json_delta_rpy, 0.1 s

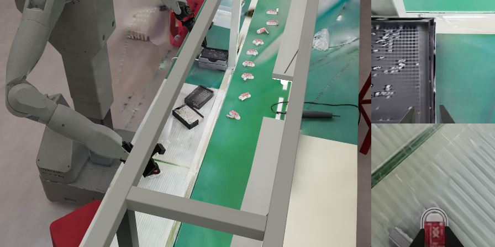R 489 -460 22, 42 39 -82, 69 -73 0, 15. L 515 334 145, 57 -1 -82, -2 -100 0, 19. Base. Head 0 58. Camera 926 -1664 1517, -18 70 -69, 97 25 0

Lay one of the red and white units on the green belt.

{"right": {"position": {"x": 2.9, "y": -3.1, "z": 11.8}, "rotation": {"roll": -0.4, "pitch": 0.2, "yaw": -0.2}, "grip": 0.00}, "left": {"grip": 0.22}}
